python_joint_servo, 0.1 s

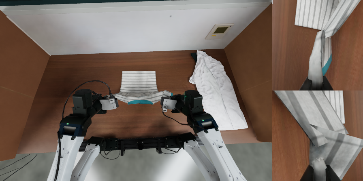R joints 8 48 36 -36 -11 -76, 250 -178 181, 63 29 -72, 77 -14 62, 12. L joints -9 51 49 -47 10 76, 252 188 228, 63 -27 -73, -78 -15 -61, 11. Camera 62 26 804, 37 -1 -93, -4 -100 -1
right.servo_j([0.139, 0.829, 0.631, -0.621, -0.198, -1.318])
right.gripper.move(0.012)
left.servo_j([-0.149, 0.889, 0.851, -0.816, 0.169, 1.327])
left.gripper.move(0.011)

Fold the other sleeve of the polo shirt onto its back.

right.servo_j([0.153, 0.767, 0.551, -0.709, -0.225, -1.358])
right.gripper.move(0.000)
left.servo_j([-0.167, 0.777, 0.744, -0.898, 0.207, 1.343])
left.gripper.move(0.000)
